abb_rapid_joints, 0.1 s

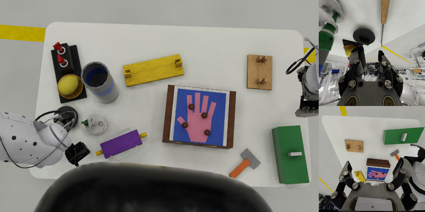R joints 29 -29 -41 -94 145 57 -51, 415 -400 242, 2 -14 -99, -99 -10 0, 123. L joints -15 -46 70 -119 79 -21 -50, 280 340 97, 29 26 -92, -68 73 -1, 37. Camera 170 -9 1092, 20 2 -98, 8 -100 0
T_ROB_R: MoveAbsJ [28.7,-29.4,-40.5,-94.1,144.6,56.8,-51.2], vmax, fine, tool0;
T_ROB_R: g_MoveTo 122.6;
T_ROB_L: MoveAbsJ [-15.3,-46.3,69.7,-119.4,78.8,-20.6,-49.7], vmax, fine, tool0;
T_ROB_L: g_MoveTo 37.1;

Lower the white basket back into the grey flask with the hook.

T_ROB_L: MoveAbsJ [-9.7,-47.4,67.3,-121.4,75.4,-17.2,-55.6], vmax, fine, tool0;
T_ROB_L: g_MoveTo 36.6;
